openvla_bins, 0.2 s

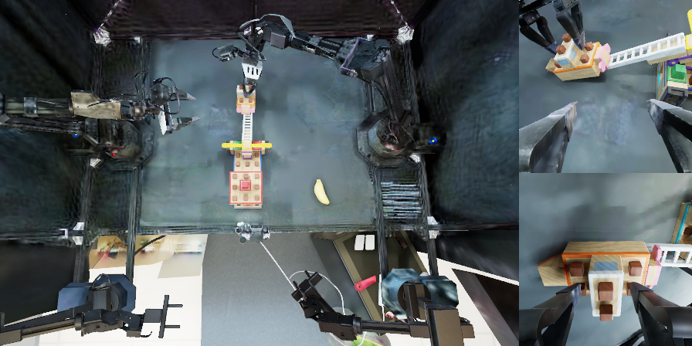R -47 -294 1028, -28 57 77, -3 80 -60, 53. L -204 -199 909, 86 -12 50, 23 96 -18, 60. Camera 1035, 1 -19 -98

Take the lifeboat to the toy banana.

128 127 128 128 128 128 199 128 128 128 128 128 128 235
